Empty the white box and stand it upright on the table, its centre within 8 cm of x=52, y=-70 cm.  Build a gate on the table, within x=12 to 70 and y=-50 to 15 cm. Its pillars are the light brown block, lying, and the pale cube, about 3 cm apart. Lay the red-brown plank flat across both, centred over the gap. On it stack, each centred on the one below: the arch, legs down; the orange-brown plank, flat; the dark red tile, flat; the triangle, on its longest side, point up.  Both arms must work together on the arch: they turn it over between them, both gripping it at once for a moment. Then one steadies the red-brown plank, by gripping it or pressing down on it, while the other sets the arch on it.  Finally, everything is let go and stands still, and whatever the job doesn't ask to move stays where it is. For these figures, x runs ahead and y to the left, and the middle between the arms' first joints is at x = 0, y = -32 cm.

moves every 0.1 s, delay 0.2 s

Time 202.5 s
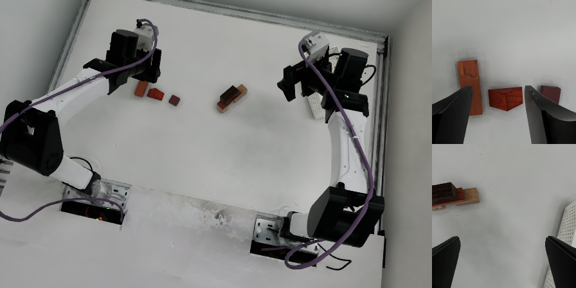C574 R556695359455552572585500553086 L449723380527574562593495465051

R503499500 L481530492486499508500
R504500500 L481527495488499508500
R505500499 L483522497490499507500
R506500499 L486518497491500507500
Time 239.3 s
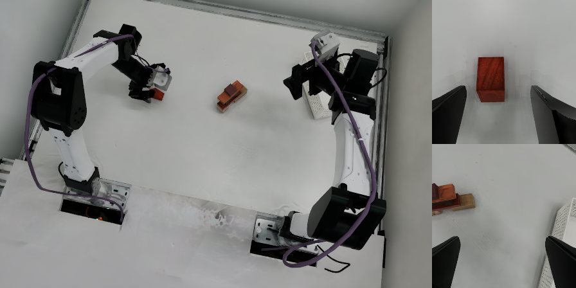C574 R559692359454548574585501553086 L451741366552583481470497405063

L501512506
L501512506
L501509505
L501507505
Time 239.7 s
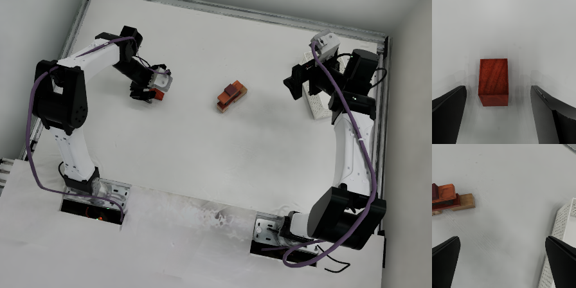C574 R559692359454548574585501553086 L451744366552583481470498405063

L501505505
L501504505
L501504505
L501503504
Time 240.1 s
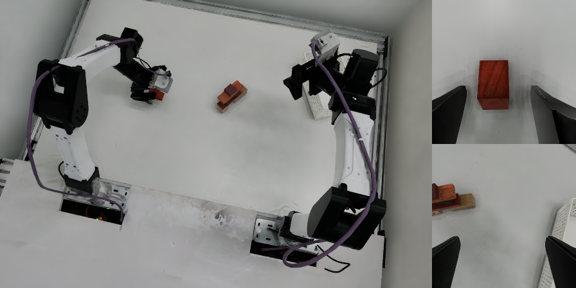C574 R559692359454548574585501553086 L451745366552583482470498405063

L501503504
L501502503
L500502502
hold
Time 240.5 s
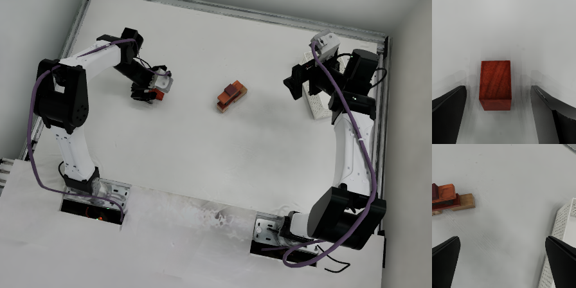C574 R559692359454548574585501553086 L451745367553583483470499405063

hold
hold
hold
hold
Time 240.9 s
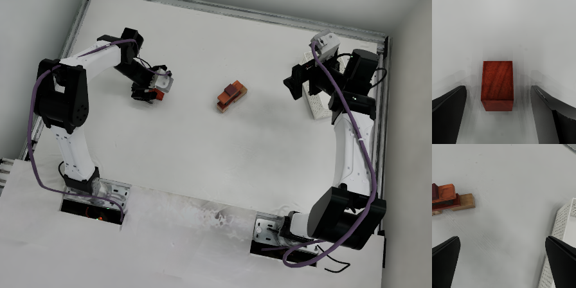C574 R559692359454548574585501553086 L451746367553583483471499404063

L500500500500501500460
L500500500500501500460
L500500500500501500462
L500500501501501500485
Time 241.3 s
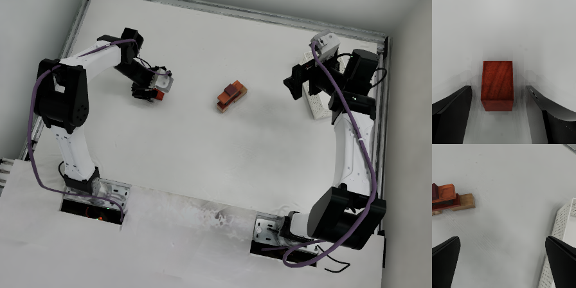C574 R559692359454548574585501553086 L451746367553583483471499404040

L500500501501501500485
L500500501501500500485
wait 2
L500488500
L500476500
L501453500
L503430501502499500490
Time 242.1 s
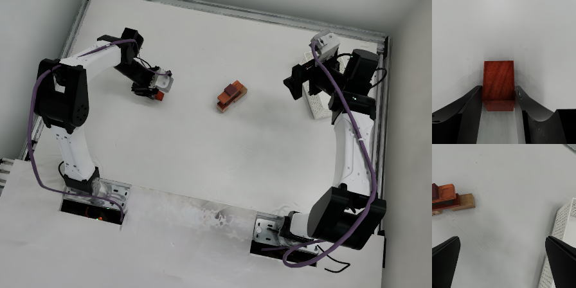C574 R559692359454548574585501553086 L451746367553583483471499404029

L515412504505493499490
L513425503505492498490
L522427496504488498490
L534435492502483499490
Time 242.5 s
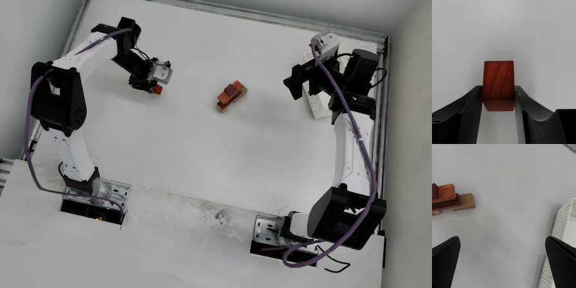C574 R559692359454548574585501553086 L453729369554583487475501403029

L547432493502478499490
L539442497504482498490
L538453499505481497490
L535467503504478498490
